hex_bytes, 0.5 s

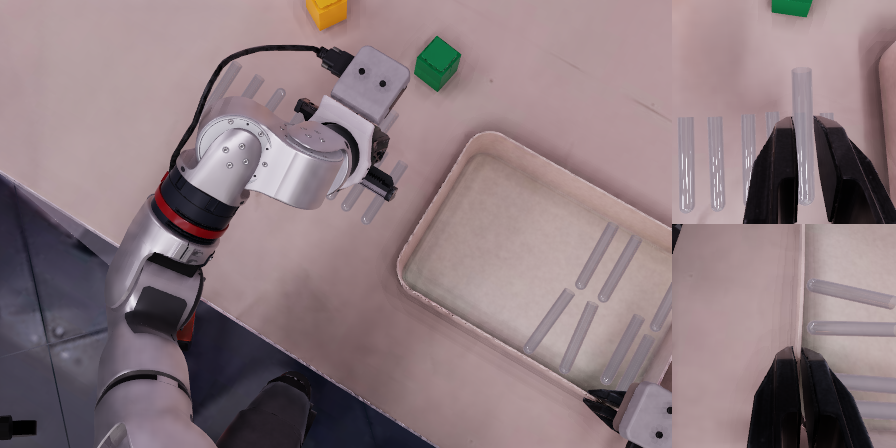R 233 879 70, -64 65 42, 45 -13 88, 4. L 36 860 311, 38 82 42, 83 -9 -56, 12. Camera 922, 0 97 26, 100 0 0

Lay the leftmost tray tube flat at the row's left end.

800800800800800800FFF76E4A17BF8057FF7DEFFF
